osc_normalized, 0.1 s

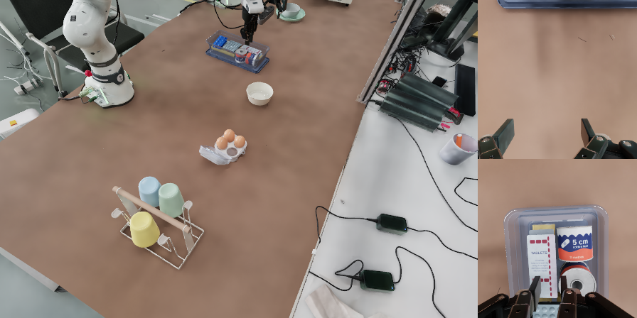R 376 12 106, 2 4 -100, -5 -100 -4, 28. L 387 253 132, -1 0 -100, -100 3 1, 80. Camera 884 -1138 848, -24 54 -81, 89 46 4

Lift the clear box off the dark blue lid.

[-0.048, -0.063, -0.002, 0.034, 0.000, 0.002, 0.36, 0.000, 0.000, 0.000, 0.000, 0.000, 0.000, -0.82]
